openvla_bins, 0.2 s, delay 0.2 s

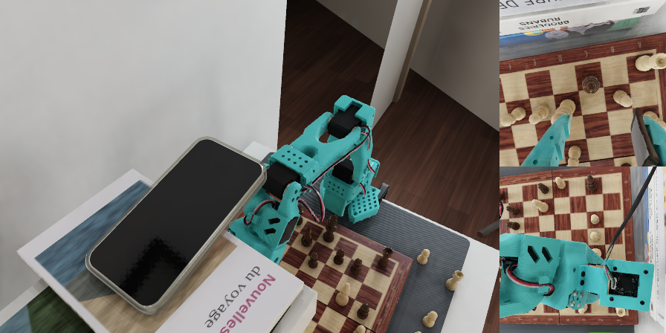R -27 148 505, -32 87 37, -75 -47 47, 28. Camera 577, 0 -70 -71

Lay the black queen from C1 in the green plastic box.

124 142 136 131 130 126 64
